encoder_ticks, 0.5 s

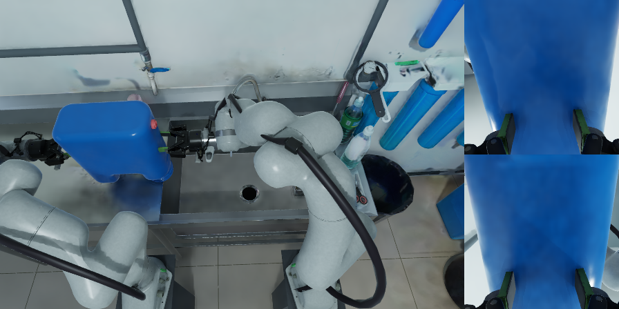R joints 37 25 -3 -121 120 109 30, 448 244 244, 0 100 -4, -100 0 -2, 66. L joints 70 57 -23 -74 -42 55 -44, 443 576 242, 2 -100 5, 100 2 5, 67. Camera -184 -32 1149, 53 0 -85, -3 -100 -2
2474,2328,2018,674,3408,3294,2390,66,2843,2696,1790,1208,1570,2677,1553,67

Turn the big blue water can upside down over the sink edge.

2480,2331,2022,675,3411,3301,2386,66,2827,2714,1797,1214,1581,2678,1542,66
